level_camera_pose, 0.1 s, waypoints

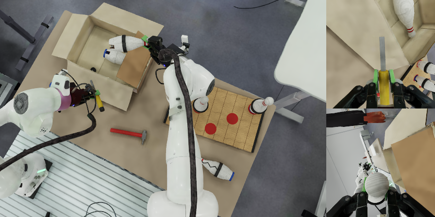R -83 1006 450, -70 29 65, 2 92 -38, 26. L -312 1108 253, 47 84 29, 71 -55 45, 20. Camera 1262, -1 99 17, 100 1 0
R479752363430529565502592462026 L422777313547584529571445545020

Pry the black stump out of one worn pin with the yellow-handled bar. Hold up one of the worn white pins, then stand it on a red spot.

R479752363430529565502592462000 L416793300516595526591476533000
